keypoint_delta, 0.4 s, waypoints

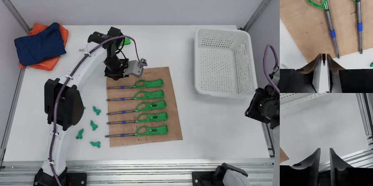R 407 685 221, 19 87 45, 92 0 -39, 20. L -97 806 423, 33 94 -8, -22 0 -98, 6. Camera 870, 1 92 39, 100 -1 0

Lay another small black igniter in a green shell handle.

R500500500504500498496500501 L640487419527492535513491524
